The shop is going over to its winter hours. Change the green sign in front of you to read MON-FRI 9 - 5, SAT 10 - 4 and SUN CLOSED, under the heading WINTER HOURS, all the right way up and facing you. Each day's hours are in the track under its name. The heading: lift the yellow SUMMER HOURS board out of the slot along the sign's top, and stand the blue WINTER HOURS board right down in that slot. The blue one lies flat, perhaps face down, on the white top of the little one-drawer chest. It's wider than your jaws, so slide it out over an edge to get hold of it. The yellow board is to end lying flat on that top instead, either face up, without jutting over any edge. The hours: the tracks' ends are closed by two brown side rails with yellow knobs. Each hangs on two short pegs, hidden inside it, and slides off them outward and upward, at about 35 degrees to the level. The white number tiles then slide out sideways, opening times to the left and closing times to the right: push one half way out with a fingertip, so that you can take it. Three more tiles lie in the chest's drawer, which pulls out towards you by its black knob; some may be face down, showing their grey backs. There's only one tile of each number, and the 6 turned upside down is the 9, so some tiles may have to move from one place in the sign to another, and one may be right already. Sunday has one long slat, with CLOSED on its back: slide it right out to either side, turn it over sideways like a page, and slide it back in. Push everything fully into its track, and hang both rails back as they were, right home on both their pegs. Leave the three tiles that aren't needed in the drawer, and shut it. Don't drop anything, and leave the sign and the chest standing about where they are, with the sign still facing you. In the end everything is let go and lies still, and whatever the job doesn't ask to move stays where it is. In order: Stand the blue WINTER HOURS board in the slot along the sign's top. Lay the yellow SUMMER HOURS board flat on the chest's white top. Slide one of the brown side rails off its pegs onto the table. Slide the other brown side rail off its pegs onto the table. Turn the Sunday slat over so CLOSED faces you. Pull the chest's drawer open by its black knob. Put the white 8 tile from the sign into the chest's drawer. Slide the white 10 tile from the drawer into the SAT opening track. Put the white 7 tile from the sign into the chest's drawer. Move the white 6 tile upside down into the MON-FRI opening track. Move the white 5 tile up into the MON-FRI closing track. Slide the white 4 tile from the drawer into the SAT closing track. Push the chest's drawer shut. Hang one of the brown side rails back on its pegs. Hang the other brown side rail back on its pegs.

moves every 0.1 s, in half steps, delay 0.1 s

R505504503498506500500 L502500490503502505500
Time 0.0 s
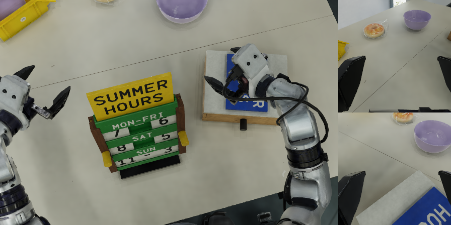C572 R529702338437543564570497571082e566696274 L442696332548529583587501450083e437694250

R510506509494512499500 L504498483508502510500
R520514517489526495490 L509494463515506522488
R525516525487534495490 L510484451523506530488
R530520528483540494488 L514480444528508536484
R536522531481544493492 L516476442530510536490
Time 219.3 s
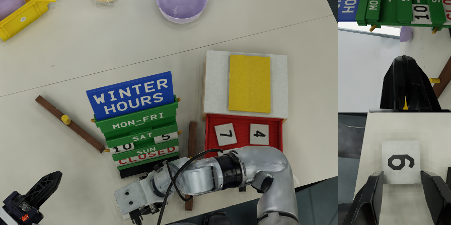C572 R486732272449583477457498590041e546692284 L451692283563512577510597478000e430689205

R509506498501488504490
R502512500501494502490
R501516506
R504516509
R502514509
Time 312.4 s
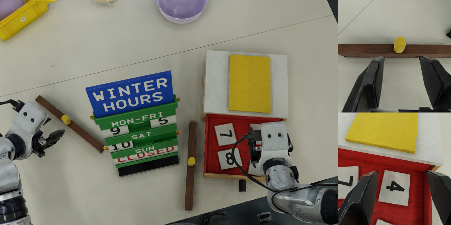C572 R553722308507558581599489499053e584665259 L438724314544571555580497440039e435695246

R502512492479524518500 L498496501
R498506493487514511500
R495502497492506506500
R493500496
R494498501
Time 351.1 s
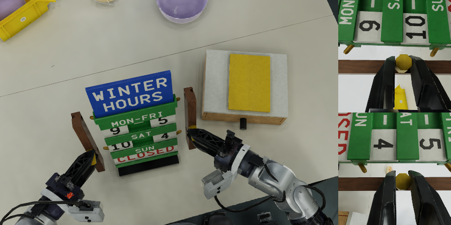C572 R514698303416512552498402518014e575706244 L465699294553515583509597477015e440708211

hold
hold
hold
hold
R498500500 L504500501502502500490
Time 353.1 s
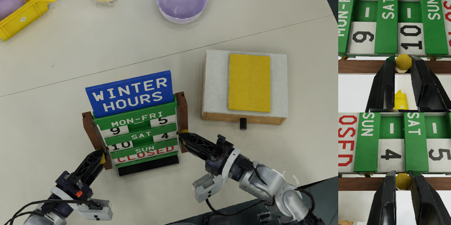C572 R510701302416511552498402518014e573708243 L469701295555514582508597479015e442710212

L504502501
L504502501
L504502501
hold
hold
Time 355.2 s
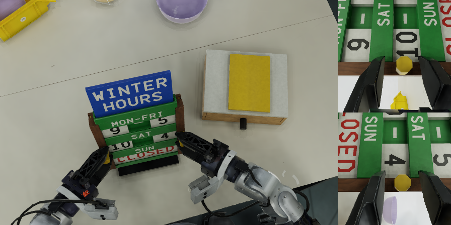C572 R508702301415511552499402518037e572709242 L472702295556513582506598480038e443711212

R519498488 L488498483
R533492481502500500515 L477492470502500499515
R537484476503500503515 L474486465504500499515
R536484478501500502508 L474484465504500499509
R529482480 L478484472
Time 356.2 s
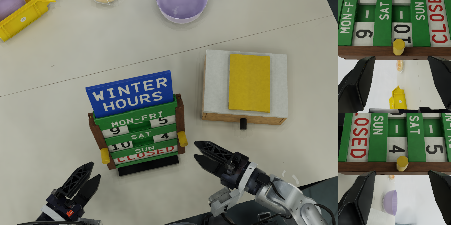C572 R518701295415511552498402518059e577703233 L465701285556514582507598479060e442706203

R516494494e498498483 L487492487
R516496492 L487492487
R514498495 L488494491
R509498498 L491494496
R504496501 L494496499
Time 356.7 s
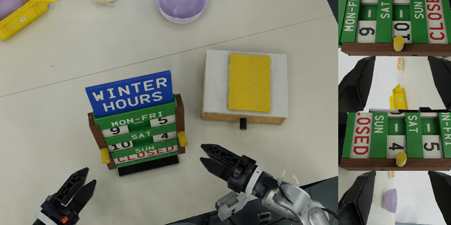C572 R520700294415511552498402517059e578702230 L463701283556513582507598479060e442705201

L496496499
L496496499
L496496499
L496496499
hold
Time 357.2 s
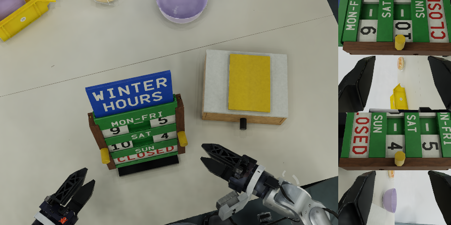C572 R520700294415510552499402518059e578702230 L463700283556513582507598480060e442705201

hold
hold
hold
hold
hold
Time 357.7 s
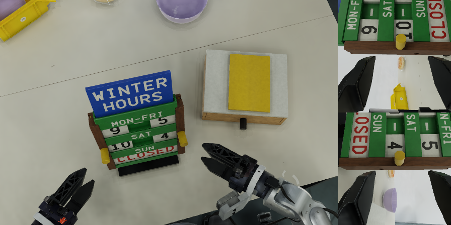C572 R520700294415510552499402518059e578702230 L463700283556513582507598480060e442705201

hold
hold
hold
hold
hold
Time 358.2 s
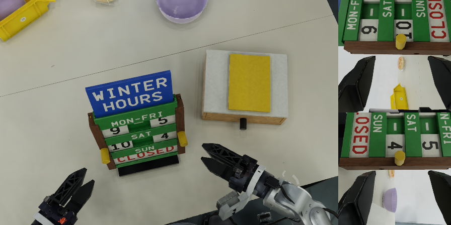C572 R520700294415511552499402518059e578702230 L463700283555513582507598480060e442705201

hold
hold
hold
hold
hold
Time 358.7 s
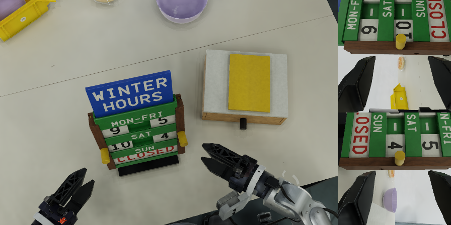C572 R520700294415511552499402518059e578702230 L463700283555513582507598480060e442705201

done
